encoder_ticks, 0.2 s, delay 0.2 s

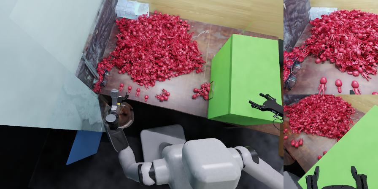R joints -65 46 104 -122 47 60 71, 260 -424 432, 73 32 -61, 39 -92 -2, 70. L joints 7 19 -20 -116 1 53 -41, 471 325 184, 79 -21 -58, -26 -97 1, 70. Camera 168 219 1221, 26 -4 -97, -15 -99 0
1313,2572,3231,656,2581,2730,2857,70,2132,2264,1815,731,2059,2656,1583,70

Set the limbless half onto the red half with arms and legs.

1360,2585,3183,655,2611,2730,2824,70,2132,2264,1815,731,2059,2656,1583,70
